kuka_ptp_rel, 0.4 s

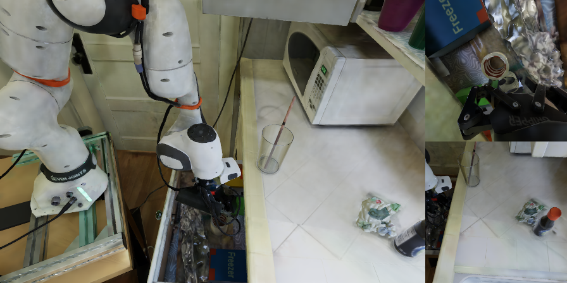R joints -21 30 -1 -150 23 188 -85, 373 -200 -168, 8 -9 -99, -64 76 -12, 84. Camera 211 -565 555, 27 66 -70, 92 -38 0

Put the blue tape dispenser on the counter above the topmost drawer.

PTP_REL {A1 -0.17, A2 -0.03, A3 0.10, A4 -0.05, A5 0.15, A6 0.04, A7 -0.21}
GRIP(84.4)
